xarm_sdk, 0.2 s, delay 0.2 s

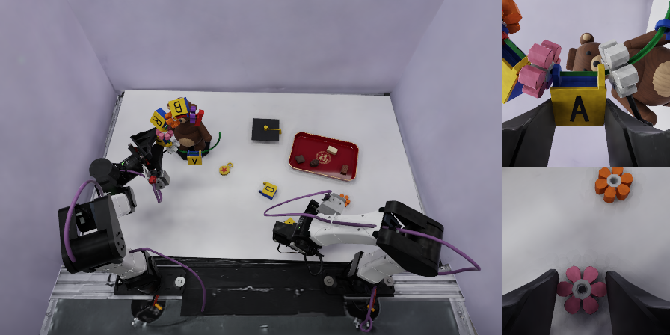R 183 -209 40, 73 -46 -51, -55 -83 -4, 44. L 369 280 222, 67 -74 7, -11 -19 -97, 43. Camera -172 12 949, 52 0 -86, -1 -100 0
right.set_servo_cartesian([183.3, -209.1, 39.8, -175.6, -59.4, -37.2])
right.set_gripper_position(426)
left.set_servo_cartesian([369.2, 280.0, 221.7, -85.9, -12.3, -139.0])
left.set_gripper_position(418)

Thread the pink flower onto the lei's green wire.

right.set_servo_cartesian([215.7, -107.7, 93.2, -186.3, -36.9, -14.1])
right.set_gripper_position(320)
left.set_servo_cartesian([369.2, 280.2, 221.5, -85.9, -12.3, -138.9])
left.set_gripper_position(0)
